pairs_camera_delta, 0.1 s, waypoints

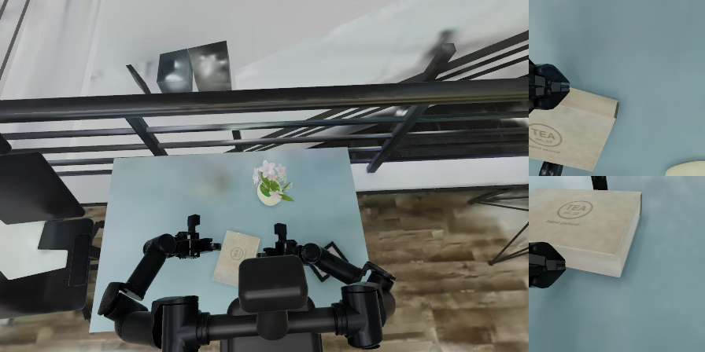R -24 361 1356, -62 28 74, 79 25 56, 0. L -206 320 1366, 55 24 80, 83 -28 -48, 0. Camera 1416, -1 -38 -93

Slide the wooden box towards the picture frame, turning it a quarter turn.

R: position x=+10 y=-15 z=+6 rotation rx=+0.0 ry=+0.0 rz=+1.7 | L: position x=+23 y=+20 z=-9 rotation rx=-0.9 ry=+3.4 rz=+0.3
